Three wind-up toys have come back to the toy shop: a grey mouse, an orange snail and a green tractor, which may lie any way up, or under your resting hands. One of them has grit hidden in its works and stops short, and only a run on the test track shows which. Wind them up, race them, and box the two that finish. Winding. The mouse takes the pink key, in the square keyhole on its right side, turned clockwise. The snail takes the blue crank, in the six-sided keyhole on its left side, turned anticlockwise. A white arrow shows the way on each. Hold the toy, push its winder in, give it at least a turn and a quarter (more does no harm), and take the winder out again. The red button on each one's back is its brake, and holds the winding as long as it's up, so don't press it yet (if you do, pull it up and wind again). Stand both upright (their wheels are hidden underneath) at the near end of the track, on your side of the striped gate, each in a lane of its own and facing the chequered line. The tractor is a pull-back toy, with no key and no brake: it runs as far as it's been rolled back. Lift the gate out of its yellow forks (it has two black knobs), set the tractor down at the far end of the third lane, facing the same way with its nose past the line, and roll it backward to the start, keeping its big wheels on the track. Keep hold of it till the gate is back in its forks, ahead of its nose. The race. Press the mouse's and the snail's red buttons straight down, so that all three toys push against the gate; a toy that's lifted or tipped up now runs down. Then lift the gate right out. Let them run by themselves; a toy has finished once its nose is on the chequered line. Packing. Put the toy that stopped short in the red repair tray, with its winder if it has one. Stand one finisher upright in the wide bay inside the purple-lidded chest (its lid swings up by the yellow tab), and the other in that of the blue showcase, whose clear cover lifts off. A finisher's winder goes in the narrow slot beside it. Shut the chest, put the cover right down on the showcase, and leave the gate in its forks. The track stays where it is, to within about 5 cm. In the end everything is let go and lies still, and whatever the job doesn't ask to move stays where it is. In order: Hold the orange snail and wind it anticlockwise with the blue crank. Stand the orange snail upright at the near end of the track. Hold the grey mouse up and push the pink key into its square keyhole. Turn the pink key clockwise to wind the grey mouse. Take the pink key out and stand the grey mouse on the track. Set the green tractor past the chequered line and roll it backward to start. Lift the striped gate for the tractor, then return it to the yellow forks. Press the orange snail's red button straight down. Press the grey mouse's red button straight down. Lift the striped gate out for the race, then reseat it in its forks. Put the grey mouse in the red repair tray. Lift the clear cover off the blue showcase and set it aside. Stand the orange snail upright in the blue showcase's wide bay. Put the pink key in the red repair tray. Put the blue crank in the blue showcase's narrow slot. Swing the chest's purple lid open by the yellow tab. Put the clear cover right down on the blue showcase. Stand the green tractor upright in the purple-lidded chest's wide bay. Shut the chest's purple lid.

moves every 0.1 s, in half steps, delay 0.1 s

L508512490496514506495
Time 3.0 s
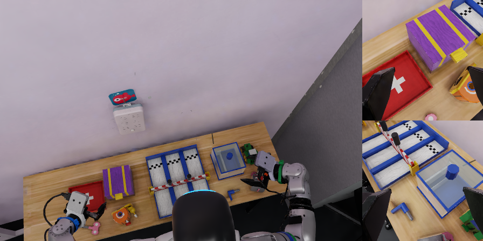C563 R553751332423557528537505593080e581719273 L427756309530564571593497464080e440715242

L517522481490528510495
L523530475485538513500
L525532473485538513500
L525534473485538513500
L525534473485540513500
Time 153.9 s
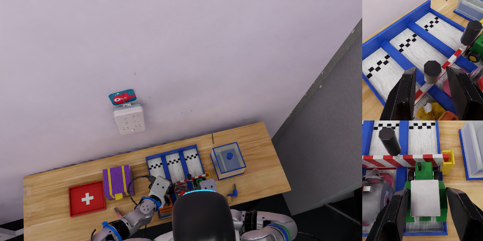C563 R520774321482569570597502524042e571726280 L490771327543554573586500449033e442722267

R500504492
R500504492
R500502494
R492472500500498502500 L489484479498502500500
R488442501502494502500 L478468457496504502500
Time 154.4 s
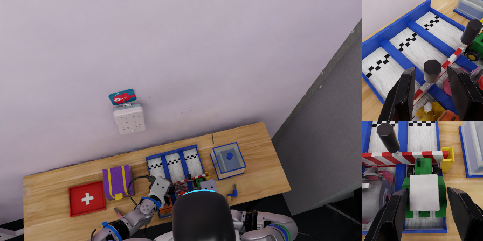C563 R520774320482570569597502524044e571726280 L490771326543554572586500449034e441721266

R488450501502494502500 L486472463
R478468495502482502460 L496472460492508502466
R470482491502472500460 L488476449486512505466
R460486490502460500471 L483490439482516509481
R455494484500456498490 L491506444482516507500
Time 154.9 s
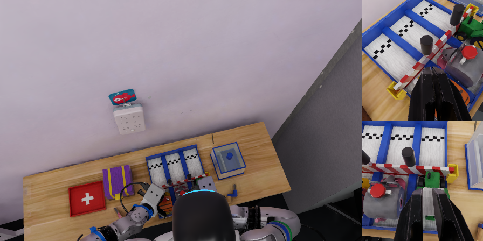C563 R516766321473568568594503535005e572723284 L484767316544562565583500444001e435712262

R455498484500454498500 L498510466488510503500
R455500482500454498500 L501508480492504502500
R461500484502456498500 L502502492
R467500488502462498500 L500502494
R474500491502470498500
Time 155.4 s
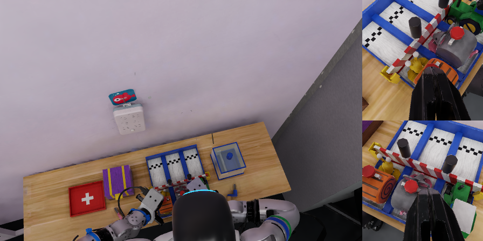C563 R506764317452568556577503564000e572720289 L484767310546567559580498440000e433709261

R482506495502478498500
R486512497502484498500
R486514499502486498500
R486512499502486498500
R488512499502486498500
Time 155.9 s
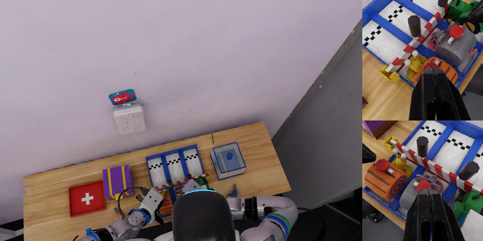C563 R502766316444568548567502575000e571719291 L484768310546567558580498440000e433709261

R490508500502490500500
R494504502
R496500504
R496498504
R496498504
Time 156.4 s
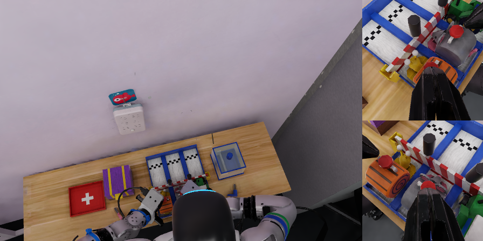C563 R501768315442568545563502578000e570719292 L484768310546567558580498440000e433709261

R496498502
R498498504
hold
hold
hold
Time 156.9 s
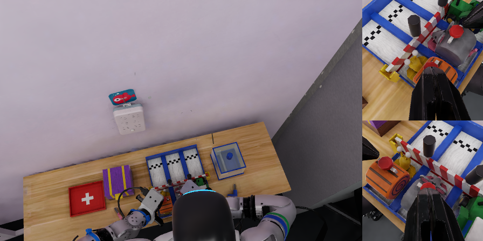C563 R501768316442568545562501578000e569719292 L484768310546567558580498440000e433709261

hold
R498506504500498498500 L502508502
R498514508 L504516502
R502522502498498496500 L498524498498500502500
R508526498 L496524496498502504500
R510526492496500496500 L494522494498502504500
R510524490496500496500 L494520494496500504500
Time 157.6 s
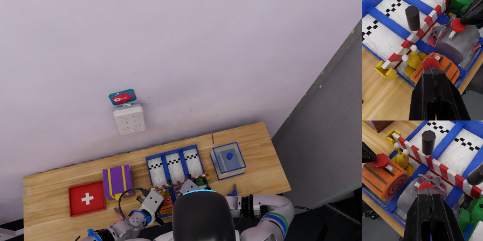C563 R500771317441568545561501579000e568720292 L484771310546568558580498440000e434711261

R514528491494500492500 L490524490494500506500
R517530489494500492500 L493524488494500506500
R515530485494500492500 L493524486494500506500
R517530485494500492500 L491524486492500506500
R519530483492500490500 L491526484492500506500
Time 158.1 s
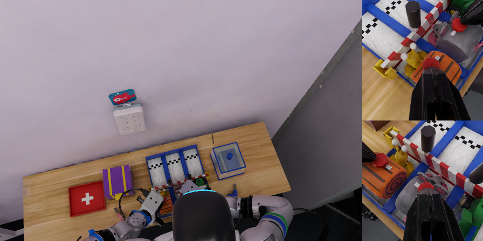C563 R500772317442568545562501579000e568721292 L483772310545568558580498440000e434712261

R519528481490498490500 L491524482492502506500
R519528481490498490500 L491524482490502506500
R519528481490498490500 L491522480490502508500
R519528481490500490500 L491524480490500508500
R519528481490500490500 L489524479490500508500
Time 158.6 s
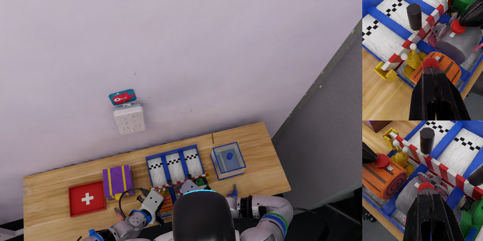C563 R500772318441567546562500579000e568721292 L484772310545567559580498440000e434712261

R519528481490500490500 L489524479490502508500
R519528479490498490500 L491522480490502508500
R519528479490498490500 L489524479490502508500
R519528479490498490500 L489524479490500508500
R519528481490498490500 L489524479490500508500
R519528481490500490500 L489524479490500508500
R519528481490500490500 L489524479490500508500
R521528479490500490500 L489524479490502508500
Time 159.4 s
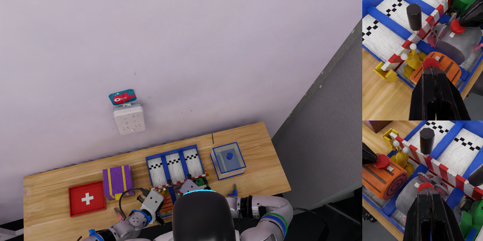C563 R500772318441567546562501579000e568721292 L484772310545567559580498440000e435712261

R519528479490498490500 L491524480490502506500
R519528479490498490500 L489524479490500508500
R519528479490498490500 L489522479490500508500
R519528481492500490500 L489522479490500508500
R521528481493500488500 L491524480490502508500
R521528481492500490500 L489524479490502508500
R519528479490498490500 L489524479490500508500
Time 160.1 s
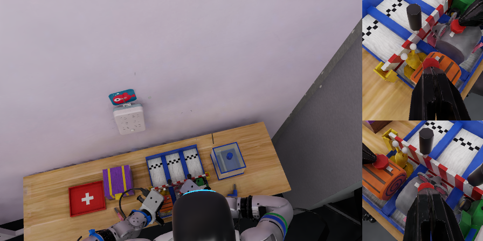C563 R500772318442567546562500578000e568721291 L484772310545567559580498440000e435712261

R519528479490498490500 L489522479490500508500
R519528479490498490500 L489524479490500508500
R519528481490500490500 L489524479490502508500
R519528481490500490500 L489524479490502508500
R510492492496498496500 L494490492496500502500
R500458502502498502500 L500458504504500498500
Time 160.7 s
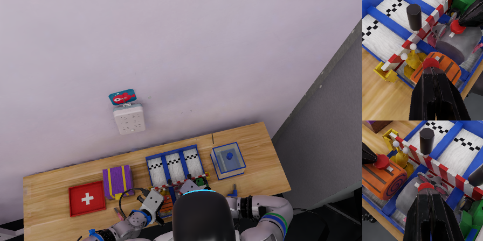C563 R500772318442567546562500579000e568720292 L483772310545568558580499440000e434711261

R513452515504494506536 L494442502506494494500
R521454531505492512536 L488434507510488492500
R525476525504492510526 L486456503506490494500
R519486523504492510507 L488466503506490494500
R519492525506494508500 L484474503506490494500
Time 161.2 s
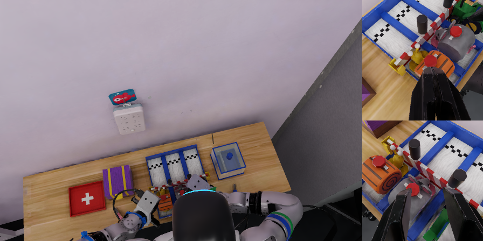C563 R504766321437564543557501582035e573715292 L480764308543566561582499443000e431704259

R527496527506496506500 L480478501506490496500
R523496523506496506500 L484480503506490496500
R521498521504496504500 L488482503506492496500
R517498519 L490484504506494498500
R517500517502498502500 L490486504506494498500
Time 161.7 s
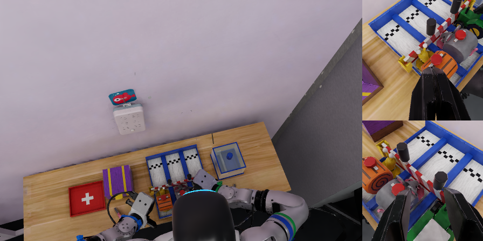C563 R508765325432560542553501585035e576713291 L477760308540564566586498449000e430700257

R517498517 L490488502504494498500
R519498519504500504500 L488488501504494498500
R515498515 L490490504
R512498511 L494492504
R510500506 L498496504
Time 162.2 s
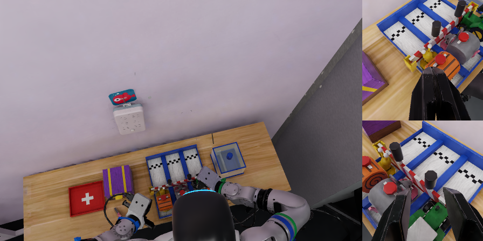C563 R510765327429558541551502586035e577712290 L474758307539562568587499452000e430698256

R508500506
R508500506
R508500504
R506502502
R504502502
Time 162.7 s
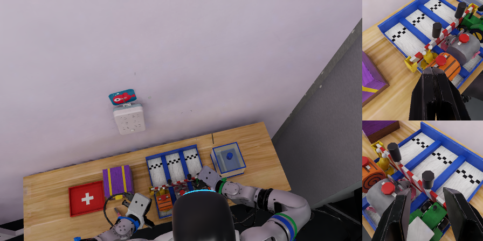C563 R511765328430558542552501586035e577712290 L474758308539562569588499452000e430697256

hold
hold
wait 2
R490510508
R481516513
R483516513
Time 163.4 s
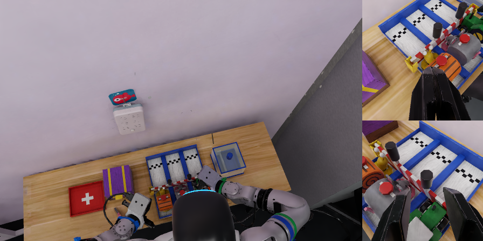C563 R510766329430558542553502585035e576713291 L474758308539562569588499452000e430698256

R485512513
R485512511
R483510511
R490506510
R488504507
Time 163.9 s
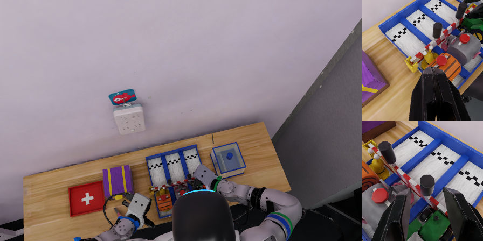C563 R508769331430558542553502585035e573716292 L474758308539562569588499452000e430698256

R486504507
R484506509
R488504509
R492502506502498500465
R494498504502498500465
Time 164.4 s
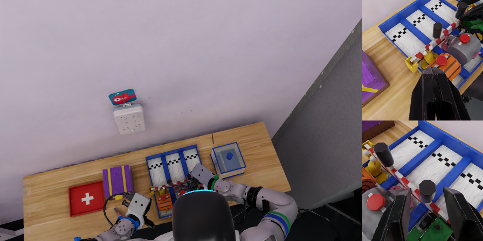C563 R506771332431559542553502585021e570717293 L474758308539562569588499452000e430698256

R494496502502498500479
R494496502502498500485
R494496502502498500485
R494496502502498500485
R496496502
R496496502
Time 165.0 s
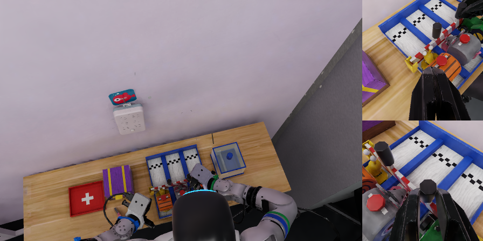C563 R505771332430559541552502585016e570717293 L474758308539562569588499452000e430698256

R498496502
R498496502
R498496502
R498498502
R498498502
hold
R500482502
R500464502
R500444502
R500432504
R500416502500502504490
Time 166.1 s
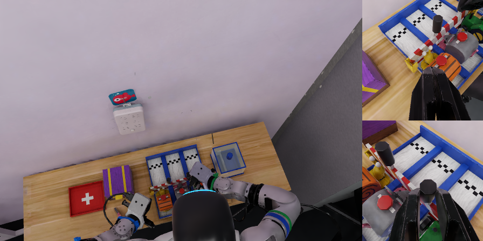C563 R505762333430557543552499586016e572713294 L474758308539562569588499452000e430698256

R500412492
R500442490
R498476490
R502502492
R506504498
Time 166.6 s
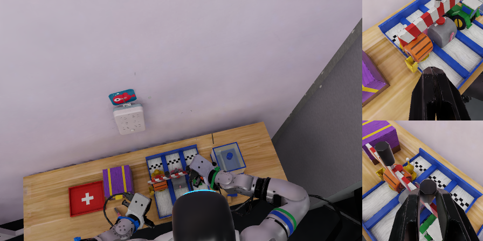C563 R504751333429557542551499586016e576706296 L474758308539562569588499452000e430698256

R506504498
R506504498
R504504498
R502504498
hold
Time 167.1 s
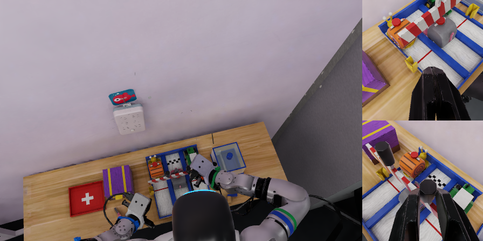C563 R505751333430557542552500586016e576706296 L474758308539562569588499452000e430698256

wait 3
R491482516 L513510525498488498540
R482464533 L526520549494476496540
R482466533 L524522545492476498540
R480462537 L520530541490474502538
R478456543 L526534547490468500524
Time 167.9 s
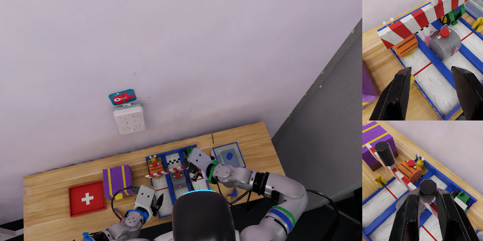C563 R503746337430557542552500586016e574704298 L479760315532561572593495463051e433708259

R482464533 L538536548490464498510
R493482518 L534540536488462499500
R500494506 L533540522488462499500
R498494506 L535538512488462499500
R496492504 L534536500490464500500
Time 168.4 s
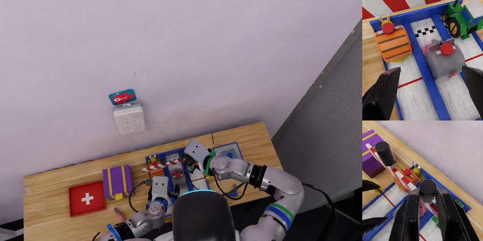C563 R501742341430558542552501585016e571702301 L489768324512566574599488495067e446725265

R496492506 L532528493494470500500
R496494504 L524520493498476500500
R498496502 L520514491498482500500
L518510491498486500500
L518508491500488500500
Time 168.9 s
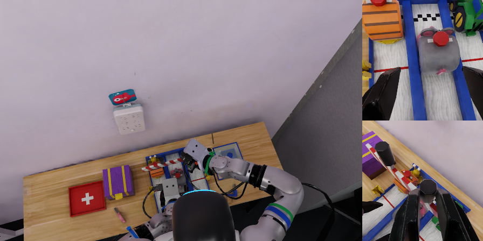C563 R500742342430558542552501585016e571701301 L494773322499570571598487514067e457732264

L518506491500492500500
L516504493500492500500
L518504493500494500500
L518504493500494498500
L514502495
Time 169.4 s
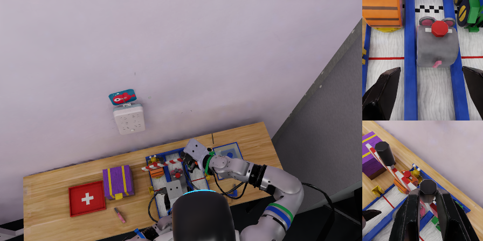C563 R500741342430557542552501586016e571701301 L497776320492572569596487524067e462734263

L512498497
L512496499
L512494499
L512494501
L512494501
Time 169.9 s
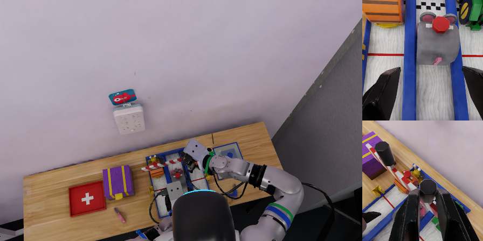C563 R500741342430557542552501586016e571701301 L497776320492572569596488525067e463734263

L510494500
L508494500
L504496502
hold
hold
